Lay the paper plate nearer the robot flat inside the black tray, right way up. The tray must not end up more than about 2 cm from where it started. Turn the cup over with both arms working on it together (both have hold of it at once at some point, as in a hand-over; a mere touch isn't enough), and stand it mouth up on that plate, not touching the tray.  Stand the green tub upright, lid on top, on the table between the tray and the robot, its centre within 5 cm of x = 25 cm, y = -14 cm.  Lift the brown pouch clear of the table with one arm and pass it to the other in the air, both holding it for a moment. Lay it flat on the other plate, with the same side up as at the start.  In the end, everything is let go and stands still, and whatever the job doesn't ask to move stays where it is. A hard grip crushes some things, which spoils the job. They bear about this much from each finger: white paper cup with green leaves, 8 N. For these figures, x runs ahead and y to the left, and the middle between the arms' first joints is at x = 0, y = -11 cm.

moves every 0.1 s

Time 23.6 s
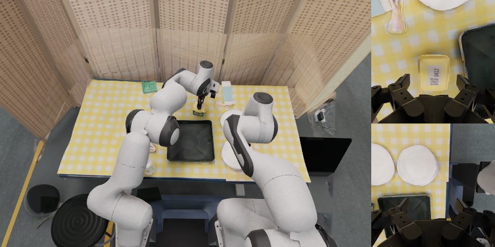C559 R574743367499600496497496400085e571656252 L534792458500600500475500403085e476694359

L498500499
hold
hold
hold
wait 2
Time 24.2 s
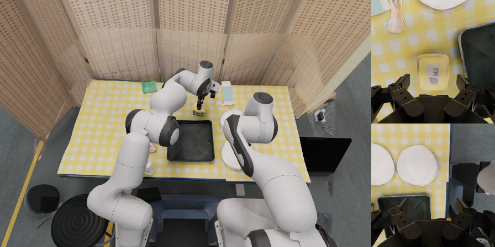C559 R574743367499600496497496400085e572656251 L533792458500600500475500403085e476694359

R504508498503498503460 L499510500500498500500
R508515495506495506460 L498521500500496500500
R515527490511492512460 L499532501
R518533488513490514460 L501534501
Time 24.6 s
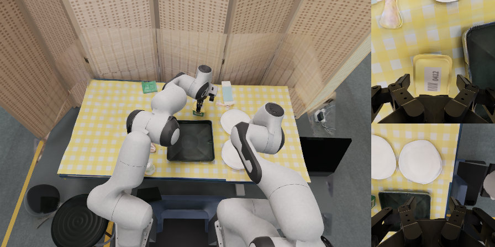C559 R579751365487599506506506400058e574659246 L532802458500600499478499402085e476698360

R521537488515489516464 L502529501
R521537488515488516473 L502525502
R522536488516488516483 L501513502501500500460
R522536488515488516492 L501504502501500500460
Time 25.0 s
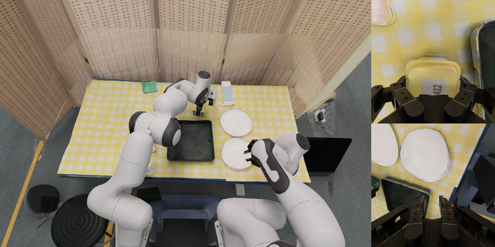C559 R588766359461590522519531407026e582663241 L533811458500600500478500402077e477702362

R522536489515489516500 L500497501500500500460
R522536490515488516500 L500498499500500500460
R519537492515488516500 L500500500500500500460
R516539493514488516500 L501499501500500500460
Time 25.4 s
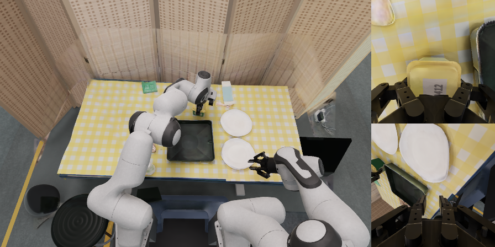C559 R595781355438572530524554420026e599662250 L533810458500600500478500402062e477701362

R511541497514488516500 L500487500500500500460
R508544498515488516500e576528534 L500475500500500500460
R506541498514490514500e571538521 L499462492500498500490
R505539497512491513500e564545511 L498458484499495500490
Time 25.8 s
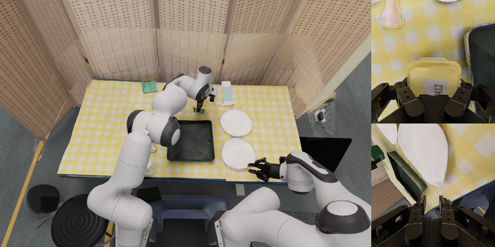C559 R597792355424557531524569432026e618668259 L533801458500600501479501402062e477697360

R503527497506494508500e541532506 L494470464499488500490
R503511499501498503500 L491483449499483500490
R502497499 L489494439500482500490
R500498497 L490494441501481500490
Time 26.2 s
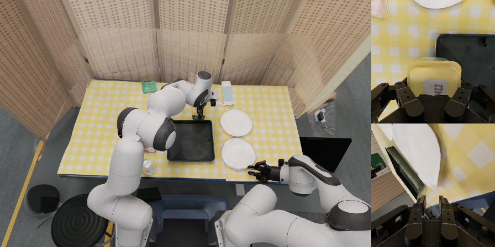C559 R598798354419550530522574437026e628676261 L530792439499600499502499400062e473678348

L490494443501481500490
L489496442501481500490
L489499442501481499490
L489499443501482499490
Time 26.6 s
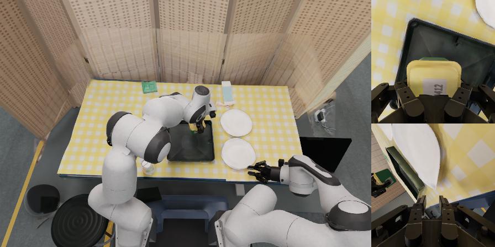C559 R598798354419550530522574437026e628676261 L527790415499600499531500405062e470663333

L490499443501482500490
L490499443500481500490
L490499443500481499490
L489499443501481499490
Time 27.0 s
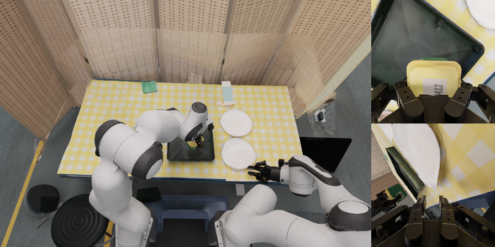C559 R598798354419550530522574437026e628676261 L522790388500600499560500420062e465654316

L490499443501481500490
L491499442501481500490
L491500446500482499490
L490502448500482499490
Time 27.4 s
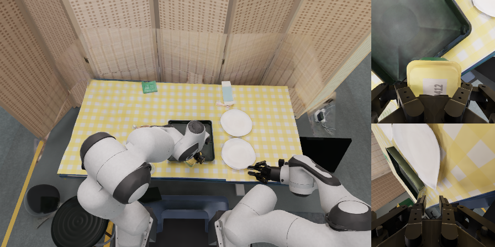C559 R598798354419550530522574437026e628676261 L519790364500600499580500440062e460650303

L494509462500486500490
L498514476501490500490
L500510493501494499490
L500504500
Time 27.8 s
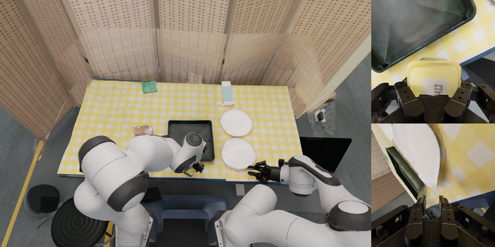C559 R598798354419550530522574437026e628676261 L517795354500600500587500450062e459649299

L501498502
hold
hold
hold
R498507506 L500512500
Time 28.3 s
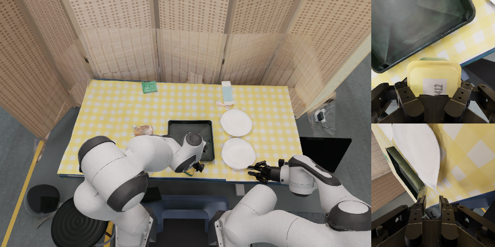C559 R598798354419550530522574437026e628676261 L518794355500600500587500451062e458649299

R496515511 L500526500
R494519515 L500534500
R495517514 L501531501
R497514512 L502519502
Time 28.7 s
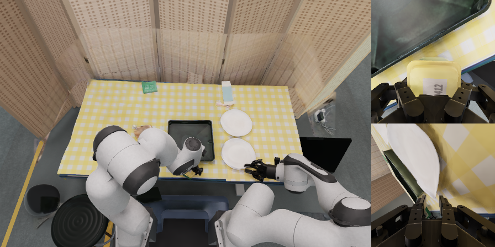C559 R595805359419549530522574437026e635682265 L517806354500600500587500451062e466653310

R498513512 L501513502
R498508508500501500474 L501507501500500500523
R500503503500501500474 L501503501500500500523
R501500499500500500478 L502500501500500500523
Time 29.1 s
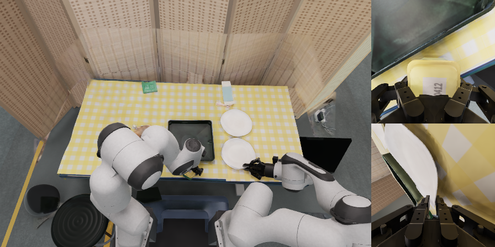C559 R595808362419549531521575437009e638686267 L518809355500600500587500451072e468654313

R500500499500500499488 L500501500500500501516
L499501499500500501509
hold
R500488498 L500488500
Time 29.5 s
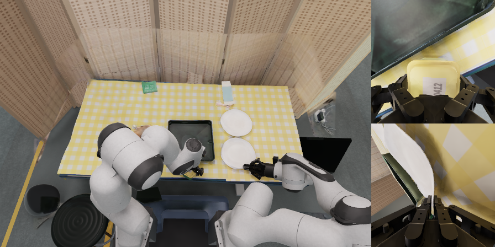C559 R595807362419549531521575437004e637684266 L518808355500600500587500451085e466653311

R501475496 L500475500
R498461495499499500496 L497458499498500500500
R495455496 L493452498497500501500
R476457508499497500497e475480488 L472469501488498505500
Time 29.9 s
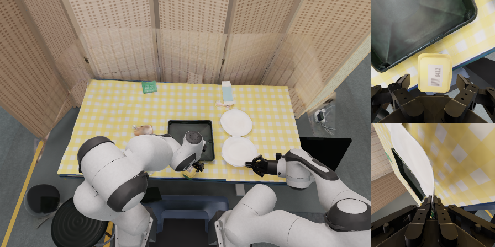C559 R593792361418550529523574437004e628675263 L515792355498600496587500451085e458649299

R460462514498494499497e483486496 L454489503480495509500
R446474521497493499497 L446501508475494510500
R447483524497494498497 L451499509476495510500
R446492524498493499497 L453496505477496511500
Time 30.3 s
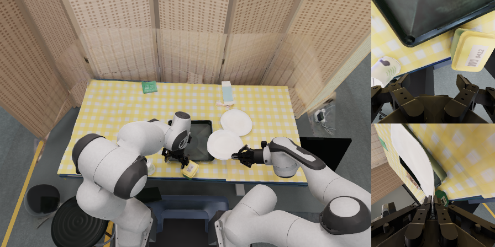C559 R574783367417553519530571436004e625671266 L495791356488593465591496459085e456650304

R444495525498493499497 L451497507478495511500
R445499526498494499497 L449498507477495510500
R445500526498494499497 L449498508476495510500
R447502525498494499497 L451497508477495510500
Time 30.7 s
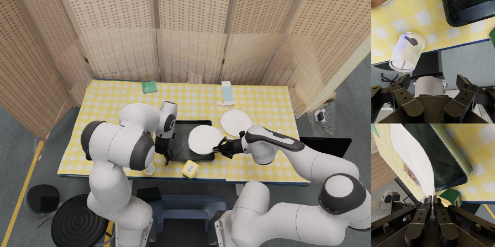C559 R546782377417555507540568438004e630673288 L471789357480570431595497469085e458656323

R449504524497494500497 L453497508479496510500
R460504519498495500497 L464497507483497508500
R470503516499497500497 L473498506487497506500
R488501509 L488499503494499503500
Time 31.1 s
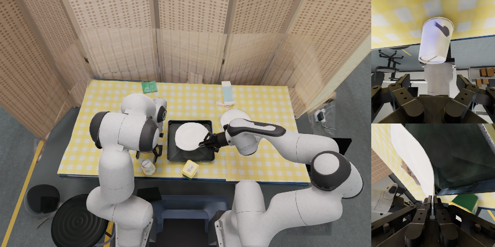C559 R530784383418557500545565439004e629675307 L457789359478550416597500475085e459664337

R498499502 L496499501
R503498500 L501498500
R501498500
R498498500
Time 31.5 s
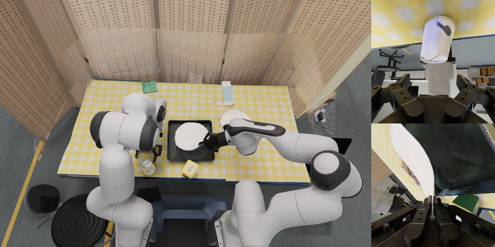C559 R530784384417556500544565439004e629675307 L456788359478550416597500475085e459664338

R499498501
hold
hold
hold
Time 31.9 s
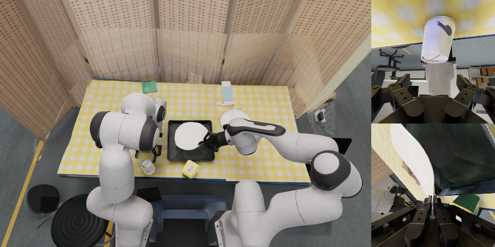C559 R530784384417556500544566439004e630676308 L456788359478550416597500475085e459664338

hold
R500510500 L499510496
R500521500 L499518493
R499530501500500500514 L498527488
R498530502500499500511 L498528488
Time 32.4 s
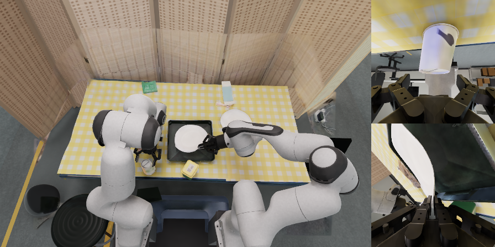C559 R530792383417556500544566439010e631680313 L456796356477549416597501474085e460666341

R500524502500499500509 L498521489500500499485
R501520502 L498514489500499499485
R501517501 L498508489500499500488
R500518501 L497508488
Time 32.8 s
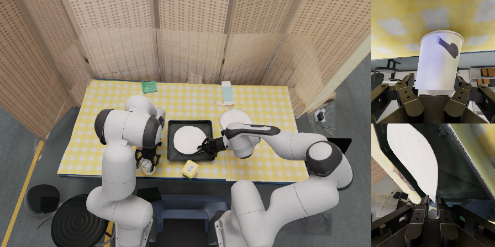C559 R530800383417555499544566439015e633685319 L454802351478549416597500475069e460668343

R499511501500500499518 L498505493501500500481
R499504502500500499518 L500502498501500500481
R500500501501500499514 L500500500500500500485
R501500500500500499505 L500500500500500500493
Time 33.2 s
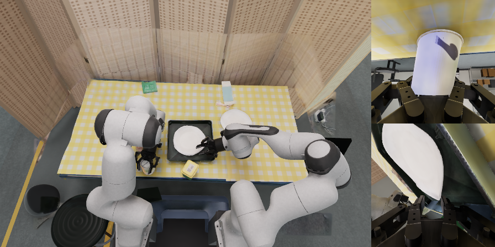C559 R530802384417556500544566439033e633687320 L454803350478550416597500474051e460668343

R506497492
R511494485
R514486482 L500487500
R512481484 L500474500
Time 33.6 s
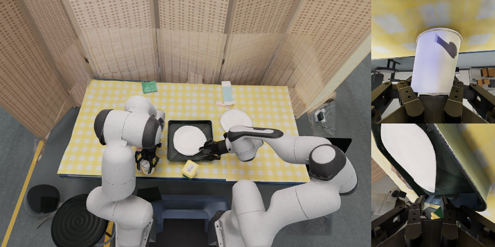C559 R534798379417556500544566439033e633682312 L454800350478550416597500475051e460666340

R505465489498502499540 L504464503504502495500
R499453491494505498540 L507465506507503490500
R484453501487510496540 L512479507511505484500
R473462510482514495540e472473494 L515492509514505481500
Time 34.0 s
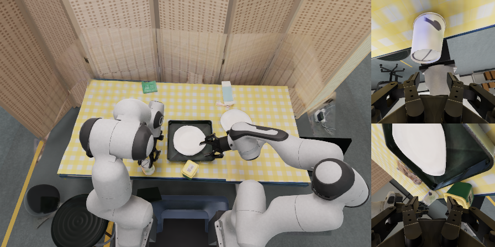C559 R531781377419559501538555426058e625669299 L458789355483564425594487468051e455656326

R463466518481515495531e471477507 L516499510515505480500
R466466518481516495522 L515496510514506480500
R469466517481516495513 L515494512514506480500
R469465516481516495500 L516495511514506480500
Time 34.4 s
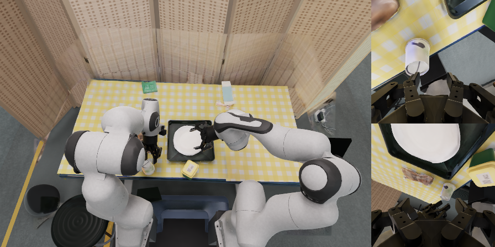C559 R516766384424565502521527406085e612660301 L465787361498582443584470454051e451651312

R469466515481515495500 L516496511515506479500
R471468515481514495500 L516495512515505479500
R477475512485511497500 L516494511514505480500
R483480510490509497500 L516495511514506480500
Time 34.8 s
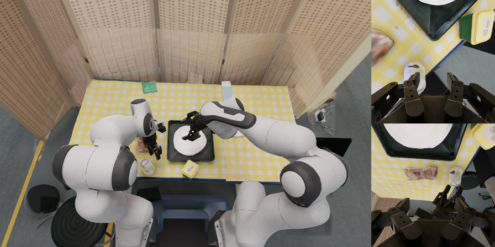C559 R504754389429570500503503400085e598653300 L471785367520590462568459439051e448649301

R493492504495505499500 L517495512515506479500
R499498501 L517495512515506479500
R502502500 L517494512514506480500
L518494513514506480500
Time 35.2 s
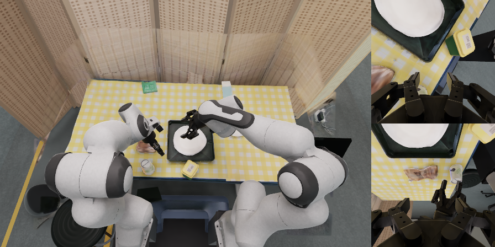C559 R504753390429571500500500400085e596653299 L478782373543588479548458423051e445648297

L518494513515505479500
L517494513515505479500
L517494512515506479500
L517494514514506479500
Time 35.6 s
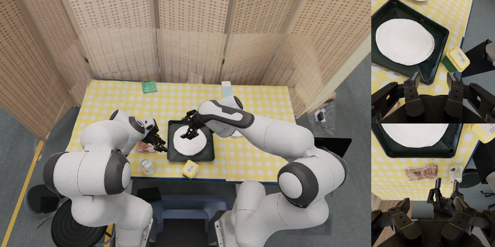C559 R504753390429571500500500400085e596653300 L485779378567574493529465411051e444649299

L517494515514506479500
L517494515515506479500
L517493515515506479500
L516494515515506480500
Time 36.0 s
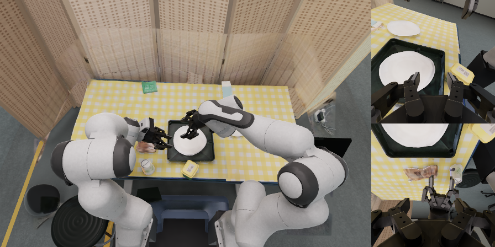C559 R503753390429571500500500400085e596653300 L492776384586552500512481403051e446651310

L515494515514506480500
L515493514513506480500
L511495511511504485500
L508496510508503489500
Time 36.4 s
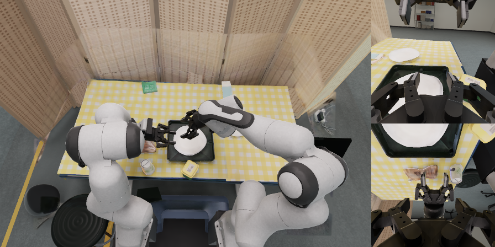C559 R503753390429571500500500400085e596653300 L496774389595531500502496400051e449655323

L505496505504501494500
L502498502
L500500500
hold
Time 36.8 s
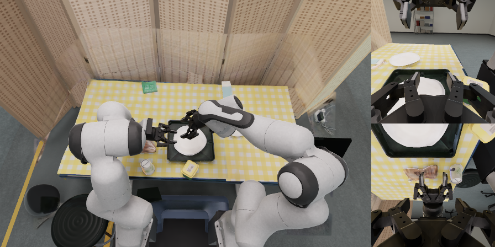C559 R503753390429571500500500400085e596653300 L497774390596526500501500400051e449656326

hold
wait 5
L491502495500502502534
L481505490501503503534
L466509481501505505531
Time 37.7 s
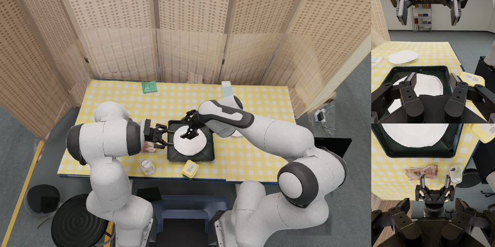C559 R503753390429571500500500400085e596653300 L492776387595530498498501400066e448656326

L459511476501506505523
L455512473501508506515
L454513473500508507507
L453513472500508507500
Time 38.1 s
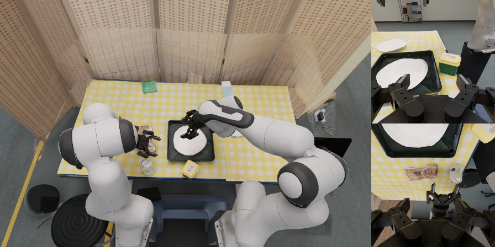C559 R504753390429571500500500400085e596653300 L476781377592538490489501401085e444655325

L453514472501508507500
L455513473501507507500
L458513475501507507500
L468510480500506505500
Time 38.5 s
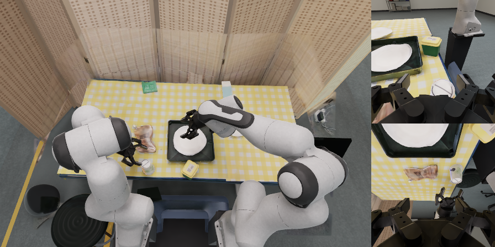C559 R504753390429571500500500400085e596653300 L456787364586548481478501403085e440655324

L475508485500504504500
L487505493500503502500
L495502498
hold
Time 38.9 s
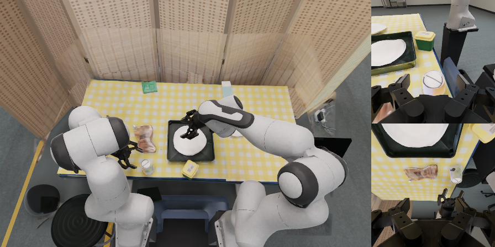C559 R503753390429571500500500400085e596653300 L451788361584550478475501403085e439655324

hold
hold
hold
hold
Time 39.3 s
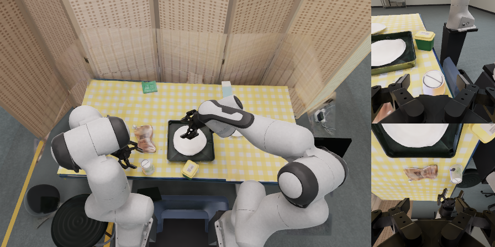C559 R503753390429571500500500400085e596653300 L451788361584550478474500403085e439656325

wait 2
L508508498
L516516495
L524526493
L526529493
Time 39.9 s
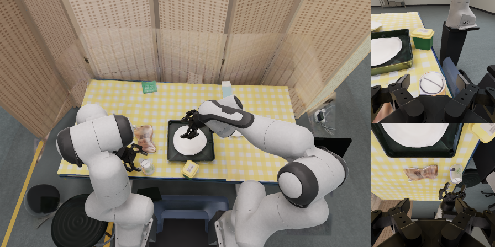C559 R503753390429571500500500400085e596653300 L458795359584550477474499404085e441658329

L521523496500499500485
L517516497500499500485
L513510498501499500488
L514509497
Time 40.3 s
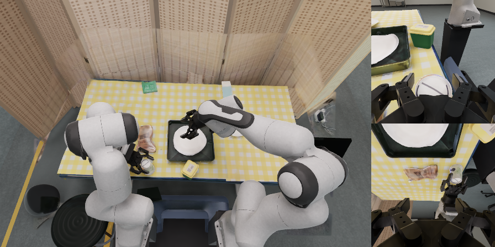C559 R503753390429571500500500400085e596653300 L464801358584550477474499403070e443660334

L509507498501500500481
L503503500500500500481
L499500501500499500484
L499500500500499500493
